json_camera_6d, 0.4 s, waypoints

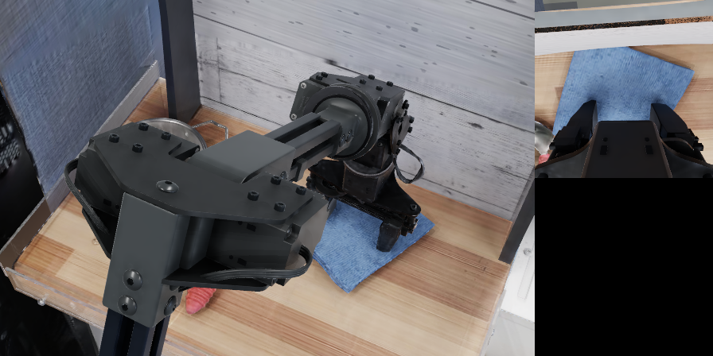R 78 38 724, 0 59 81, 87 40 -29, 50. Camera 626, 0 -59 -81
{"arm": {"position": [0.078, 0.038, 0.724], "rotation": [0.498, -0.700, 0.512, 0.867, 0.403, -0.292], "gripper": 0.050}}

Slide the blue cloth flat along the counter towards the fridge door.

{"arm": {"position": [0.079, 0.060, 0.713], "rotation": [0.429, -0.727, 0.536, 0.903, 0.348, -0.251], "gripper": 0.050}}
